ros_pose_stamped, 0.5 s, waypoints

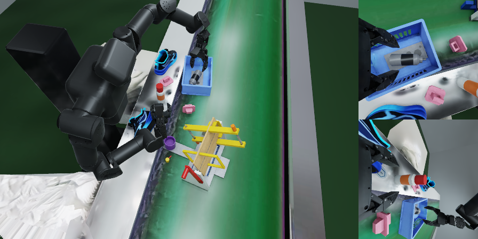R 145 211 96, -31 88 -35, 95 33 -1, 80. L 304 570 80, -5 -20 -98, -96 27 -1, 76. Camera 441 -513 1197, -13 50 -86, 97 24 -1
right_pose: {position: {x: 0.1451, y: 0.2108, z: 0.0962}, orientation: {x: -0.480, y: -0.667, z: -0.327, w: 0.466}}
right_gripper: {position: 0.0797}
left_pose: {position: {x: 0.3039, y: 0.5703, z: 0.0805}, orientation: {x: 0.602, y: -0.791, z: 0.066, w: 0.080}}
left_gripper: {position: 0.0755}

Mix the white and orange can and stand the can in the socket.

right_pose: {position: {x: 0.1331, y: 0.2450, z: 0.0954}, orientation: {x: -0.469, y: -0.673, z: -0.327, w: 0.470}}
left_pose: {position: {x: 0.3040, y: 0.5702, z: 0.0805}, orientation: {x: 0.603, y: -0.791, z: 0.066, w: 0.080}}
left_gripper: {position: 0.0756}
